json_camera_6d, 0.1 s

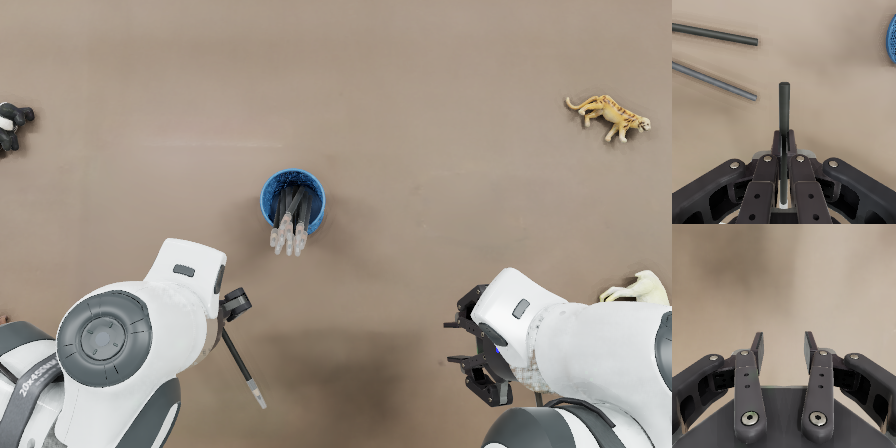R 154 150 756, -33 15 93, -7 -99 13, 40. L -158 127 776, 4 13 99, 87 -48 3, 7. Camera 883, 1 -12 -99
{"right": {"position": [0.154, 0.150, 0.756], "rotation": [-0.942, 0.026, -0.334, -0.074, -0.988, 0.133], "gripper": 0.040}, "left": {"position": [-0.158, 0.127, 0.776], "rotation": [-0.484, -0.865, 0.129, 0.874, -0.485, 0.032], "gripper": 0.007}}

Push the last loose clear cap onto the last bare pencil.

{"right": {"position": [0.156, 0.150, 0.755], "rotation": [-0.945, 0.024, -0.326, -0.069, -0.989, 0.129], "gripper": 0.040}, "left": {"position": [-0.195, 0.107, 0.787], "rotation": [0.029, -0.986, 0.163, 0.999, 0.035, 0.032], "gripper": 0.000}}
